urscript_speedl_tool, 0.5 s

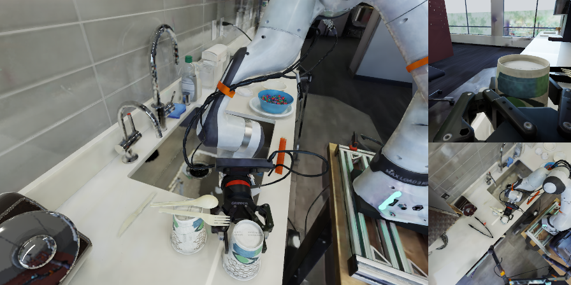R 86 425 203, 5 3 -100, -100 0 -5, 73. Camera 500, 3 61 79, 100 -5 0

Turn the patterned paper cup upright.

speedl(in_tool([-0.024, 0.000, 0.001, 0.00, 0.00, 0.00]), a=5)
rq_move(44)
